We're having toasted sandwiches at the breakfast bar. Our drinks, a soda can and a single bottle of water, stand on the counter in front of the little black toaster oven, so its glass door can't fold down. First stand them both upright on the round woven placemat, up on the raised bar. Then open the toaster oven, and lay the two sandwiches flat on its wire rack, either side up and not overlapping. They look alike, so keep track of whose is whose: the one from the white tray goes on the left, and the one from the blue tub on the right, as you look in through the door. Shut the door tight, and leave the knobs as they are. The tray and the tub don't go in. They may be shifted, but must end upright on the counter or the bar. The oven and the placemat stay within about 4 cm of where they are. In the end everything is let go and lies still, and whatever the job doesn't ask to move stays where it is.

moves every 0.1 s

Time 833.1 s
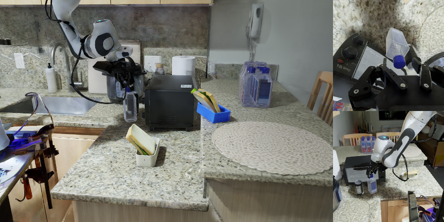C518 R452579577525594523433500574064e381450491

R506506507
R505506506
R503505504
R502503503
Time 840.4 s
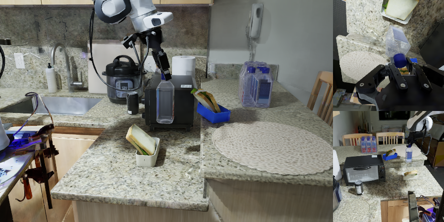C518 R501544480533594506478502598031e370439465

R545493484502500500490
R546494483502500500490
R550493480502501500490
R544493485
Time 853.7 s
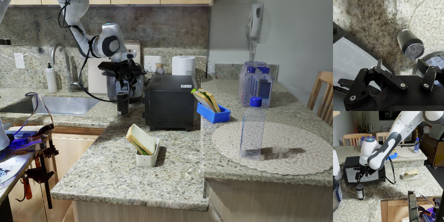C518 R450585597517596521427499569085e386459502

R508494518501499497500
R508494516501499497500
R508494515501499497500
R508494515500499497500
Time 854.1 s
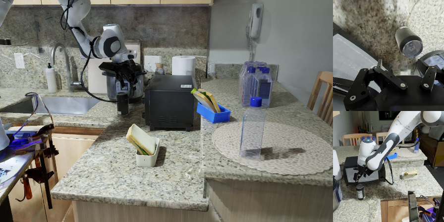C518 R450586600517596521427498568085e387461503

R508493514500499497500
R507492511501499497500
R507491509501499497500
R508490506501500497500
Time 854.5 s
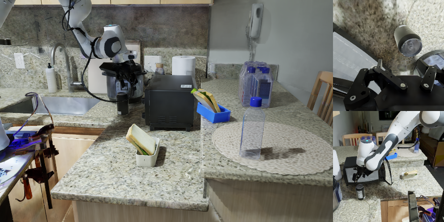C518 R450587602517596521426498568085e387462504

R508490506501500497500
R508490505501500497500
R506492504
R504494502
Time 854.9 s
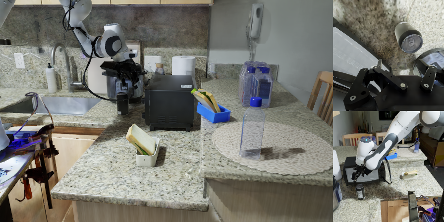C518 R451585603519596522425499567085e387462504

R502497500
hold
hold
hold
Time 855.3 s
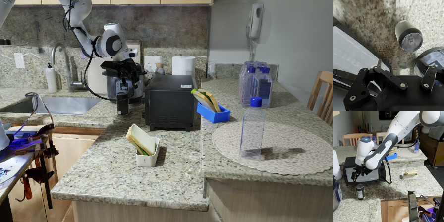C518 R452585603519596522426499567085e387462504

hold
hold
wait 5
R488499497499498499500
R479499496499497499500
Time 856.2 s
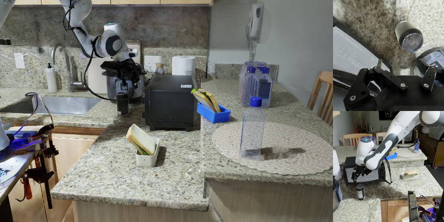C518 R451585603519596521426500567085e387462504

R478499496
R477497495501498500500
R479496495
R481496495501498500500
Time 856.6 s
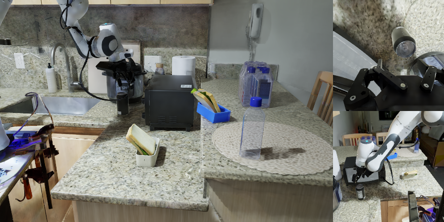C518 R445585602519596521424500565085e385460504

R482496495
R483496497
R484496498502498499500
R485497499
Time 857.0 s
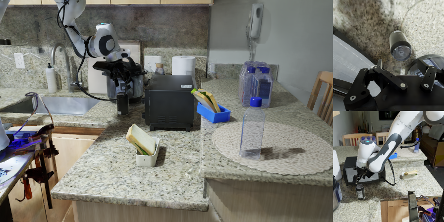C518 R442585601518596521423501564085e383458503

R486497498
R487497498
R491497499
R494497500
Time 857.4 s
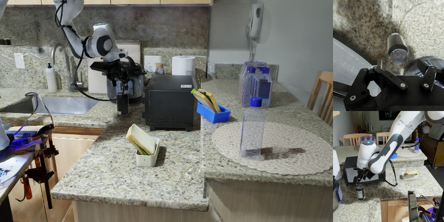C518 R439585601518596521423501564085e382457503

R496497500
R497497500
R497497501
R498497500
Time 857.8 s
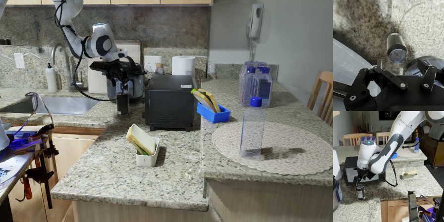C518 R438585601519596522423500564085e382457503

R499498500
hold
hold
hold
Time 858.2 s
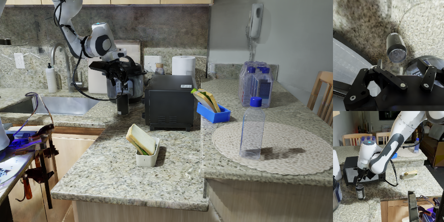C518 R438584601519596523423500564085e381457503

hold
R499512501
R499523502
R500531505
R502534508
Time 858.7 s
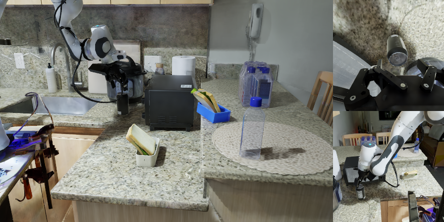C518 R437588600519596522423501564085e381458504

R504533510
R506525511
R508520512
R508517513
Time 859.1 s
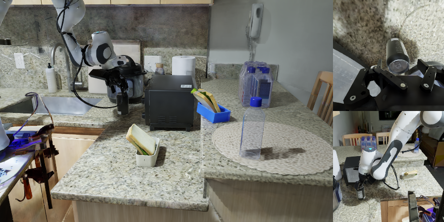C518 R437594600519596522423500564085e383461507

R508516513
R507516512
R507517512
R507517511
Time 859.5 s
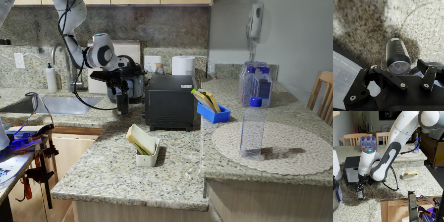C518 R438597601519596522423501564085e384463508

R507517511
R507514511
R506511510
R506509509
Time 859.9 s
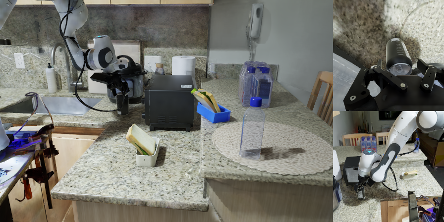C518 R438599601519596522423500564085e385465509

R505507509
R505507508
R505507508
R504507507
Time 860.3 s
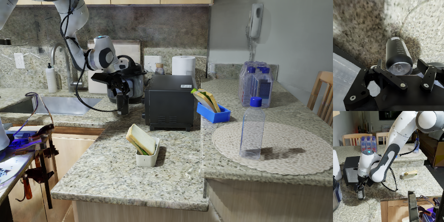C518 R439599603519596523423500564085e385466510

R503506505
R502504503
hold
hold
